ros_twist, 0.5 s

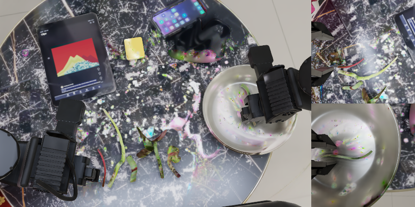R 350 -258 18, 0 0 -100, 3 -100 0, 26. L 254 179 93, 0 -1 -100, -25 -97 1, 59. Camera 157 17 892, 28 -4 -96, -12 -99 0

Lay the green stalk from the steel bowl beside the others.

right_twist: {linear: {x: -0.001, y: 0.000, z: -0.001}, angular: {x: 0.01, y: -0.01, z: 0.01}}
right_gripper: {position: 0.009}
left_twist: {linear: {x: 0.000, y: 0.119, z: 0.016}, angular: {x: 0.01, y: 0.00, z: -0.16}}
left_gripper: {position: 0.060}
